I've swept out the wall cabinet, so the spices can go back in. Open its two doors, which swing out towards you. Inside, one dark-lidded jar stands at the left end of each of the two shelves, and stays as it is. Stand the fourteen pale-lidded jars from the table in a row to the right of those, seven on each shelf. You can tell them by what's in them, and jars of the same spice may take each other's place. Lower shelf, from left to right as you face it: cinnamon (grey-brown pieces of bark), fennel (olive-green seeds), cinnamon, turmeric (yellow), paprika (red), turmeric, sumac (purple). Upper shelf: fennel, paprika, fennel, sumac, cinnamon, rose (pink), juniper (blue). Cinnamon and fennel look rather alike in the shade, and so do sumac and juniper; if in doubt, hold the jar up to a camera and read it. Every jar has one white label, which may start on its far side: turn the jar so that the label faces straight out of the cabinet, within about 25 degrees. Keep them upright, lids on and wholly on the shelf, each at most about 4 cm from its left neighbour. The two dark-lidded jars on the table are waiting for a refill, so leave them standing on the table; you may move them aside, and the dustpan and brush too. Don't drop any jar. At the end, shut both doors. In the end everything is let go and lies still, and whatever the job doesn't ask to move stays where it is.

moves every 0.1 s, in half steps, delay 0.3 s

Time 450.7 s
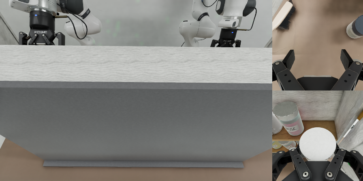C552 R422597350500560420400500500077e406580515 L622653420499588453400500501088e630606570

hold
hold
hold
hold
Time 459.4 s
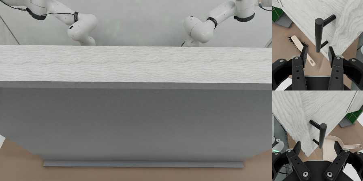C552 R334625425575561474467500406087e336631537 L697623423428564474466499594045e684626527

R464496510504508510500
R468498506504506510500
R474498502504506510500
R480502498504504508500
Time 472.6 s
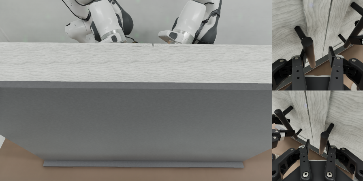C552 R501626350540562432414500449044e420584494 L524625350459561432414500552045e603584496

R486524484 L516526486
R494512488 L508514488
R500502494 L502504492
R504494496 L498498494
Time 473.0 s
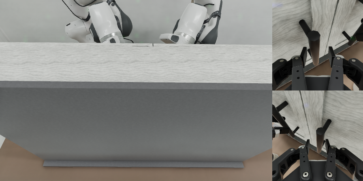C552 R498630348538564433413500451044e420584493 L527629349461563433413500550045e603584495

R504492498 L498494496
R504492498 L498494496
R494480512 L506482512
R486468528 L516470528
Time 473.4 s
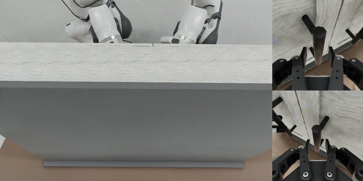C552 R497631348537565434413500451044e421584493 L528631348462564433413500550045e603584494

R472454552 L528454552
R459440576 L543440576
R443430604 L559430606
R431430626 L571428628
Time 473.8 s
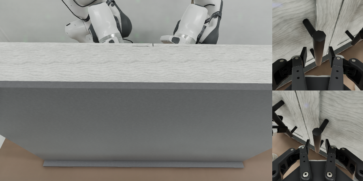C552 R497629348538564433413500451044e420584494 L528629348462564433413500550045e603584496

R429442630 L573440631
R433454624 L569452628
R451480594 L549476596
R468500562 L530496564
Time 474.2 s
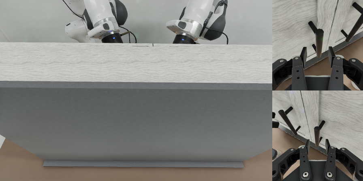C552 R492617357538564433413500451044e414582503 L534617357462563433413501550045e609582505

R484516538 L514510538
R492520522 L506516524
R494518518 L504514518
R496512516 L502510518
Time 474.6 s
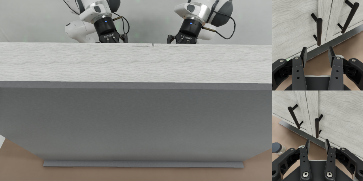C552 R486611368538564433413501451044e407580514 L541611368462563433413500550045e616581517

R496508516 L502504516
R496500514 L502500516
R496496512 L504496512
R496496508 L504494506
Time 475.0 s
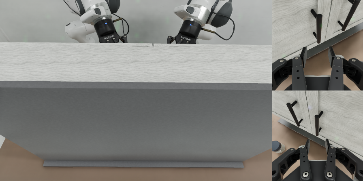C552 R485613369537565434413500451044e406580515 L541613369462565434413500550045e616581517

R498498502 L504496502
hold
R500500494 L498500496
R500500494 L498502494
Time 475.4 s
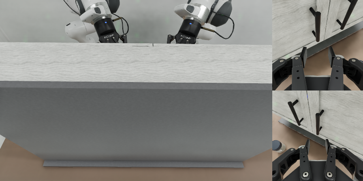C552 R485613371538565434413500451044e405580517 L541613371462564433413500550045e617581519

R502500494 L498500494
R502500494 L498500494
R504500494 L498500494
R504500494 L498500496
R502500494 L498500496
R502500494 L498500496
R502500494 L498500496
R504500494 L498500496
R504500496 L498500496
R504500496 L498500496
R502498496 L498500496
R502496496 L498500496
R502496498 L498500496
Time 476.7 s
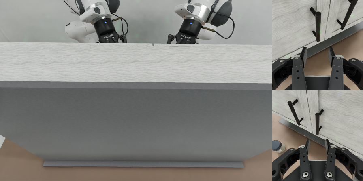C552 R484613371537565433413500451044e405580517 L541613372462564433413500550045e617581520

L498498496
L498498496
hold
hold
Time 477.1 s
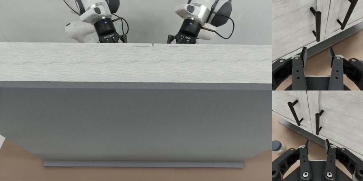C552 R485613371538564433413500451044e406580517 L541613371462564433413500550045e617581519

hold
hold
hold
hold
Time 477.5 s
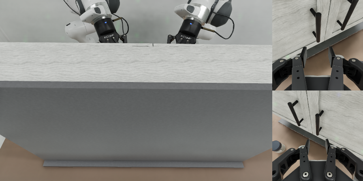C552 R485613371538564433413500451044e406580516 L541613371462564433413500550045e617581519

hold
hold
hold
hold
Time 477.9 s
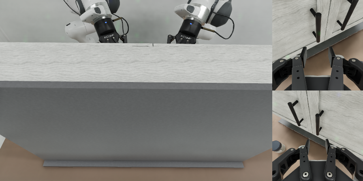C552 R485613371538564433413500451044e406580516 L541613371462564433413500550045e617581519

hold
hold
hold
hold
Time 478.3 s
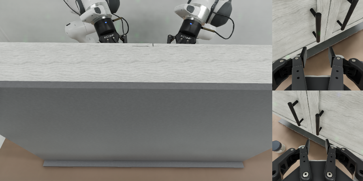C552 R485613371538564433413500451044e406580516 L541613371462564433413500550045e617581519

hold
hold
hold
hold
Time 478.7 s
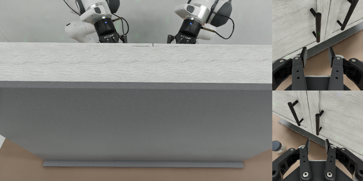C552 R485613371538564433413500451044e406580516 L541613371462564433413500550045e617581519

done
